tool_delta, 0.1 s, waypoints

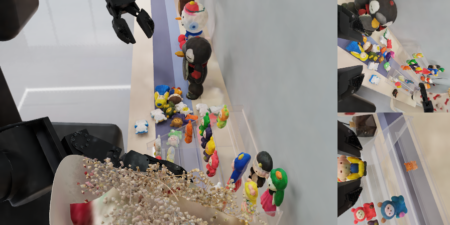R 39 571 373, 84 53 -10, 23 -19 95, 46. L -85 495 916, 49 56 -67, -81 0 -59, 48. Camera 681, 0 66 75, 100 0 0

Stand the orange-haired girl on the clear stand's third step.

R505497507503496491493 L500500500501501500502
